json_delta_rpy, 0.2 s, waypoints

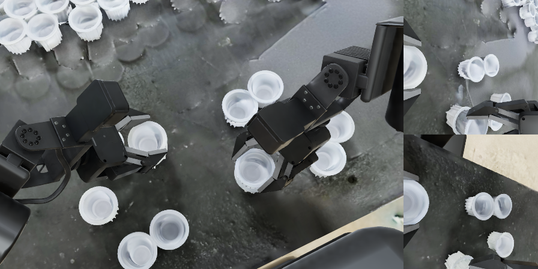R 277 -118 88, -13 59 -80, 98 21 0, 53. L 386 4 91, 3 -73 -68, -100 -3 -1, 53. Camera 162 21 753, 28 -13 -95, -42 -91 0

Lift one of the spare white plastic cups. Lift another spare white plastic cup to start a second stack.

{"right": {"position": {"x": 0.2, "y": -3.5, "z": -1.6}, "rotation": {"roll": 2.9, "pitch": 1.0, "yaw": 0.0}, "grip": 0.45}, "left": {"position": {"x": 0.1, "y": 3.8, "z": -1.8}, "rotation": {"roll": -2.9, "pitch": 0.0, "yaw": 0.4}, "grip": 0.45}}
